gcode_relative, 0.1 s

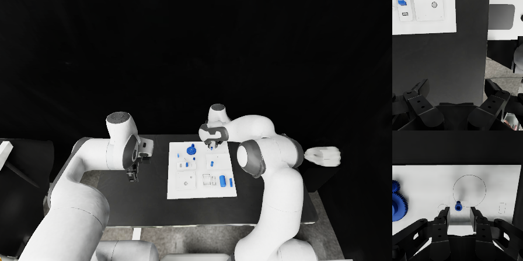R 647 -120 58, -1 0 -100, 3 -100 0, 32. L 331 247 307, -2 1 -100, -100 1 2, 85. Camera -111 21 1093, 65 -3 -76, -2 -100 2

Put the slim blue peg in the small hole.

T1 G91 G1 X-0.2 Y0.1 Z-2.0 A0.0 B0.0 C0.0 S32.0
